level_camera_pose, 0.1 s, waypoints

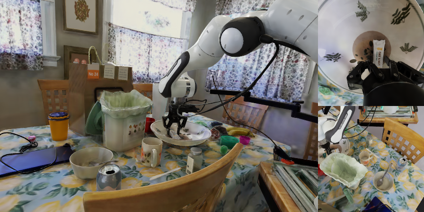R 110 372 983, 0 100 0, -97 0 -25, 54. Camera 408, 2 22 97, 100 -8 0
R528593496500600500403500475054

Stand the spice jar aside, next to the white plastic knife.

R528589495500600500403500475072
